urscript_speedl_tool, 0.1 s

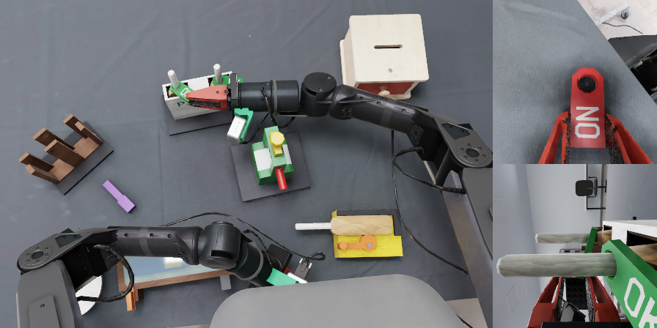R -95 757 297, -100 -1 -5, -1 100 -3, 23. L 83 901 -47, 55 78 -31, -47 -1 -88, 24. Camera 921, 0 98 22, 100 0 0

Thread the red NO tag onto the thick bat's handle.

speedl(in_tool([0.000, 0.000, 0.000, 0.00, 0.00, 0.00]), a=5) # right
rq_move(194) # right
speedl(in_tool([0.018, -0.006, -0.029, 0.00, 0.00, 0.00]), a=5) # left
rq_move(255) # left
